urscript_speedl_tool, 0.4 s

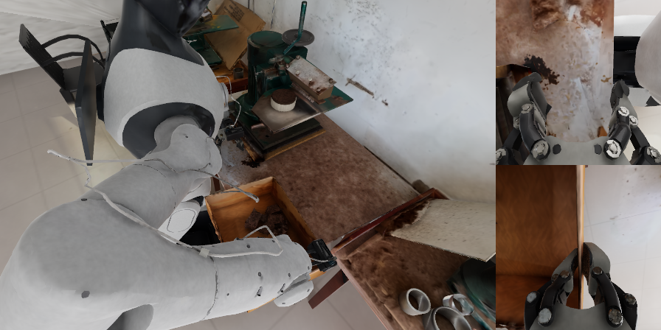R 110 685 159, 21 97 13, 40 3 -91, 5. L -71 742 681, 25 81 -53, -92 2 -40, 88. Camera 822, 0 77 64, 100 0 0

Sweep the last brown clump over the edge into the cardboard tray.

speedl(in_tool([0.175, -0.111, 0.041, -0.01, 0.00, 0.00]), a=5) # right
rq_move(255) # right
speedl(in_tool([0.000, 0.000, 0.000, 0.00, 0.00, 0.00]), a=5) # left
rq_move(67) # left
